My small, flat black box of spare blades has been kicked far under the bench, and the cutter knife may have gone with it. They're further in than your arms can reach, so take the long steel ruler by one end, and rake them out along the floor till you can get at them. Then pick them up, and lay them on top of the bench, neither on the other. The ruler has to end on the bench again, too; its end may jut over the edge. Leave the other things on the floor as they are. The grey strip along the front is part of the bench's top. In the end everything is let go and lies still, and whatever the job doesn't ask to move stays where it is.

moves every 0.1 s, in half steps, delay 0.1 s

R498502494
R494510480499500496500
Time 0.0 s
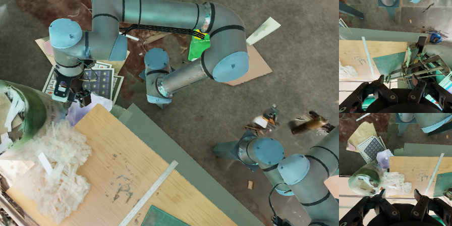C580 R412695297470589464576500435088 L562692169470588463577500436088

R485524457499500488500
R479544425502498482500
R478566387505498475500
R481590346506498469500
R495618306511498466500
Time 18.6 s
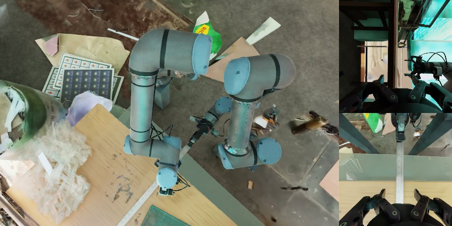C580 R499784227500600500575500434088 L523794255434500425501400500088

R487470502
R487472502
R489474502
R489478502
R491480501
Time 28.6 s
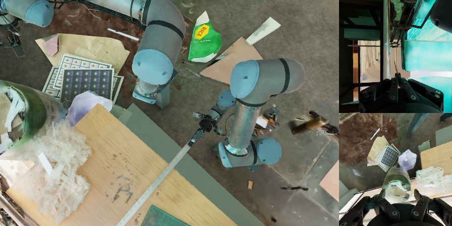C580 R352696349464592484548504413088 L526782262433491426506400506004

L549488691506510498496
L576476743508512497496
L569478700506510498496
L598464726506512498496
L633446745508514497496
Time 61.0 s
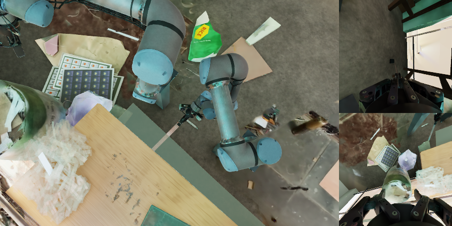C580 R352696349464592484548504413088 L518892298441560446456420459004

L542476515504504495497
L542476515504504495497
L541476518504504495496
L536478514504504495496
L537478516
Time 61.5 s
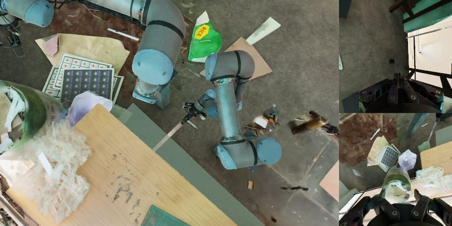C580 R352696349464592484548504413088 L524888301442563449453422458004

L537478516
L539478515505502497497
L540478517504502495496
L542476515504504495497
L541476518504504495497
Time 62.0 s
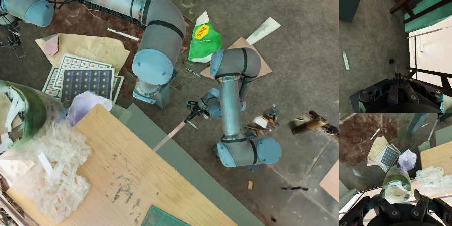C580 R352696349464592484548504413088 L530885303442565451451424457004

L543476517504504495496
L536478514502504496497
L537478516504502495496
L536478517
L537478519504502495497
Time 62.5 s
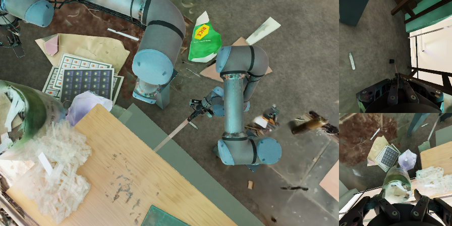C580 R352696349464592484548504413088 L536881306443567453448426457004

L538476520504502495497
L538476520504502495497
L539476522504502495496
L539476522504502495497
L534478518
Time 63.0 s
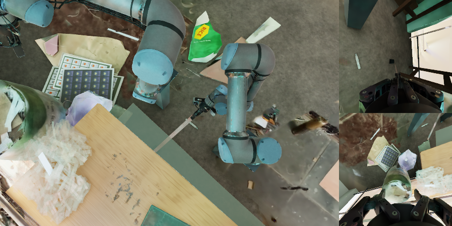C580 R352696349464592484548504413088 L541878309444570455446428456004

L532478519504502495497
L533478521
L533478524504500495497
L534476525
L535476527504500495496
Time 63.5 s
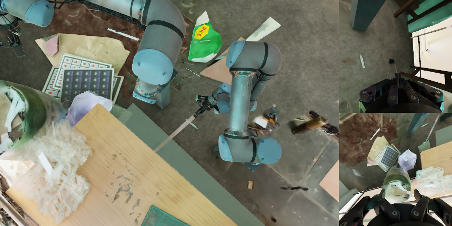C580 R352696349464592484548504413088 L546875312446572456444430455004

L535476527504500495496
L535476527504500495497
L533478524
L533478524504500495496
L533478524504500495497
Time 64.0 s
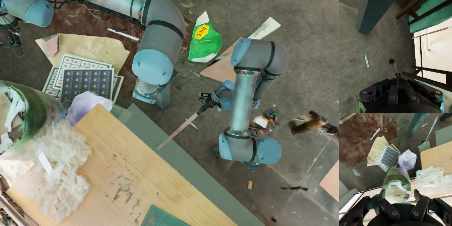C580 R352696349464592484548504413088 L551872316447574458443433453004

L534478525504500495497
L534476525504500495496
L535476527504500495497
L535476527504500495497
L535476527504500495496
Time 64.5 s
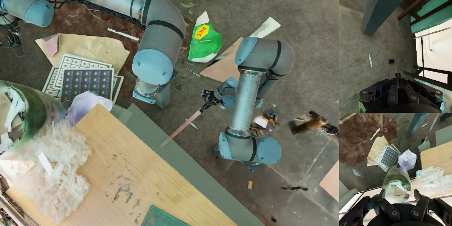C580 R352696349464592484548504413088 L556869320449576459441435452004

L531478525504500495497
L531478525504500495497
L531478525504500495497
L534478525504500495497
L534478525504500495497
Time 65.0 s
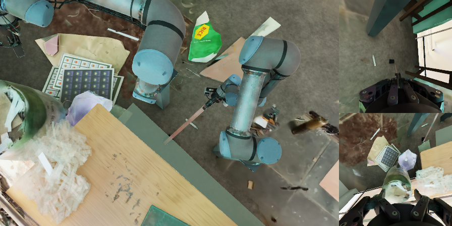C580 R352696349464592484548504413088 L561865324451578461439438450004

L535478527506500494497
L535478527506500494497
L535478527506500494497
L533480524504500495496
L533480524504500495496
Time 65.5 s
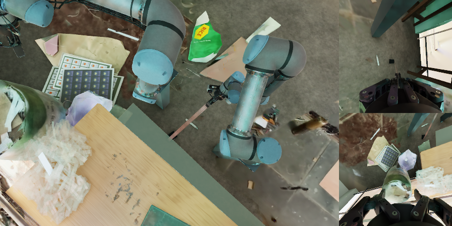C580 R352696349464592484548504413088 L566862328454581463438441449004

L533480524504500495497
L534478525504500495497
L535478527504500495496
L536478529504500495496
L536478529506500494497
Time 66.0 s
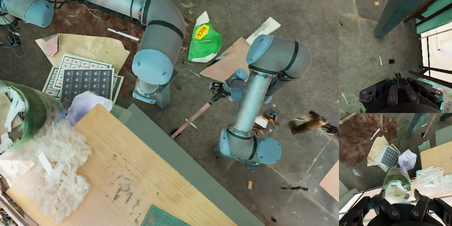C580 R352696349464592484548504413088 L571859332456582465436443448004

L536478529506500494497
L532480527504500495497
L522474519
L514466510
L505460504
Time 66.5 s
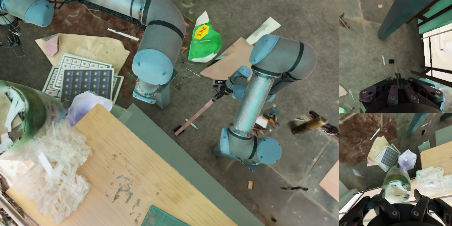C580 R352696349464592484548504413088 L575855335458584466435446446004

L502454499
L498452497
L497450495
L495450496
L495456496
